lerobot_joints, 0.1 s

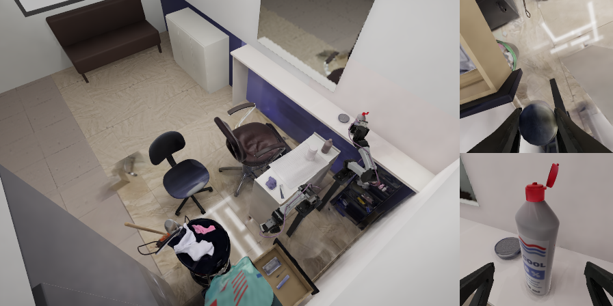R joints -31 33 41 -19 33 6, 161 -434 613, 43 -89 -15, -90 -43 -1, 88. L joints 88 115 88 -59 0 22, 10 621 351, 0 6 -100, 91 -41 -3, 30. Camera -263 1209 2139, 45 -35 -82, -61 -79 0
{"right_j1.pos": -31.2, "right_j2.pos": 33.0, "right_j3.pos": 41.2, "right_j4.pos": -18.9, "right_j5.pos": 32.7, "right_j6.pos": 6.0, "right_grip.pos": 99, "left_j1.pos": 88.2, "left_j2.pos": 115.2, "left_j3.pos": 87.7, "left_j4.pos": -59.2, "left_j5.pos": -0.4, "left_j6.pos": 22.3, "left_grip.pos": 34}

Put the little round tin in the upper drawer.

{"right_j1.pos": -31.2, "right_j2.pos": 33.0, "right_j3.pos": 41.2, "right_j4.pos": -18.9, "right_j5.pos": 32.7, "right_j6.pos": 6.0, "right_grip.pos": 100, "left_j1.pos": 97.9, "left_j2.pos": 124.2, "left_j3.pos": 98.4, "left_j4.pos": -57.4, "left_j5.pos": 2.6, "left_j6.pos": 23.8, "left_grip.pos": 0}
